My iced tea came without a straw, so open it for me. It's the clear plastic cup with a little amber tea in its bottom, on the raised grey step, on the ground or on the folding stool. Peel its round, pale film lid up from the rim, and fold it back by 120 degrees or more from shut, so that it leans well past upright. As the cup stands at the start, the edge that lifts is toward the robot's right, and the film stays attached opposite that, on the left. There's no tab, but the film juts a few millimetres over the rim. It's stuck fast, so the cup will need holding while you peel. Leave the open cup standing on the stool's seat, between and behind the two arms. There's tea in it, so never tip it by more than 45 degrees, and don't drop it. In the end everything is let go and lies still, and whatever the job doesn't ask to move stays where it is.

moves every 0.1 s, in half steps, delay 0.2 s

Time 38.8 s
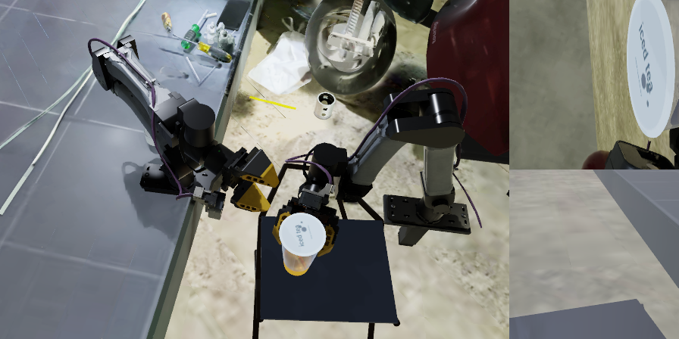C557 R529706333469500405405497531069 L514678347580509441493600506093

R494514496499502490460
R498514498499502492460
R498514500499502492490
R500514500499502492490
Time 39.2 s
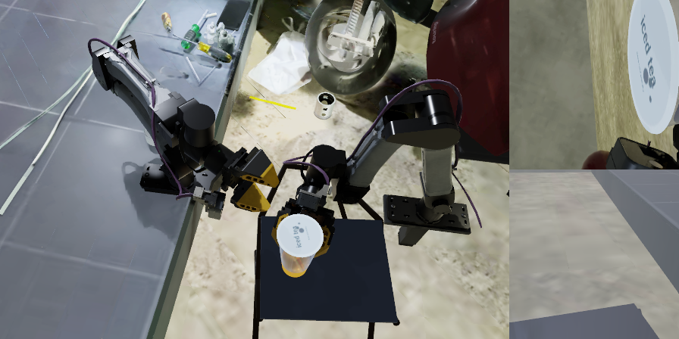C557 R528706332468499405405497532066 L514678347580509441493600506093

R500512500499500492490
R500512500501500492490
R502512500501500492490
R502510500502500494490
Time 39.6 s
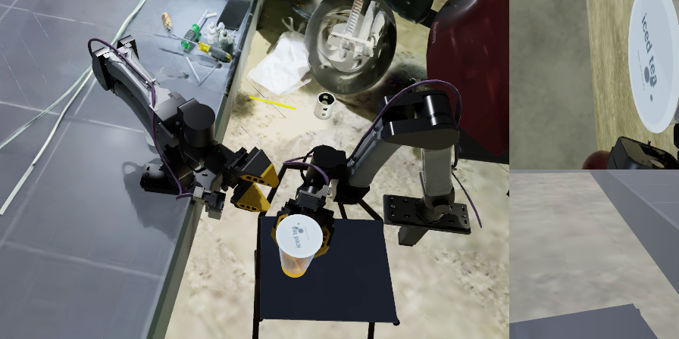C557 R528706332468499405405498532066 L514678347580509441493600506093

R502510500502500494490
R502510500500500494490
R502510500500500494490
R502510500500500494490
R502510500502500494490
R502510500502500494490
R502510502500500494490
R502510500500500494490
R502510500500500494490
R502510502502500494490 L509504481
R502510502502500494490 L515508467
R502510500500500494490 L517508465
R502510500500500494490 L518498473496496496500
R502510502500500494490 L519488482491494493500
R502510502502500494490 L517486485491494493500
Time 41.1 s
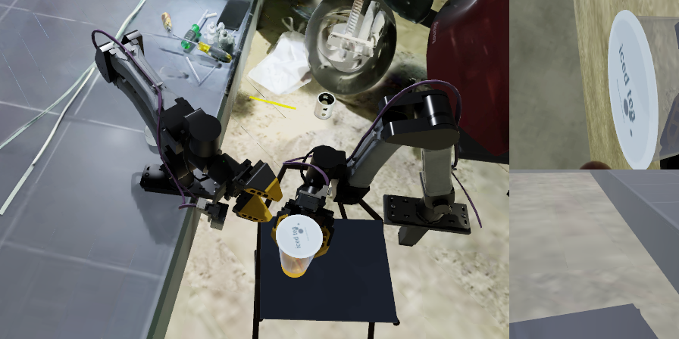C557 R528706332468499405405498532066 L515681341578514439490599510093

R502510502502500494490 L517490487494496494500
R502510502500500494490 L515490491494496496500
R502510500500500494490 L515488493494496496500
R502510500500500494490 L515486493494496496500
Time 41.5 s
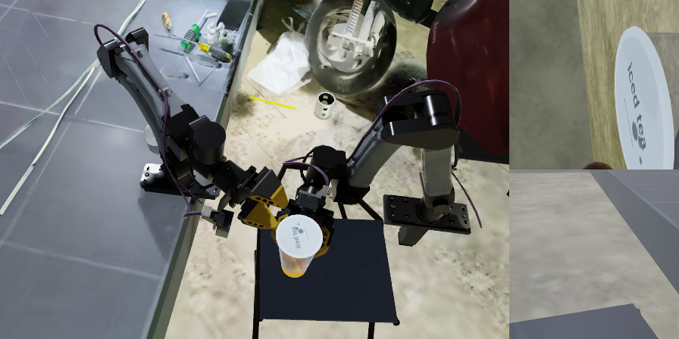C557 R528706332468499405405498532066 L518681338578513439491599509093

R502510502502500494490 L515484493494498494500
R502510502502500494490 L512480497492498495500
R502510502500500494490 L508476501492498495500
R502510502500500494490 L506476502492498495500
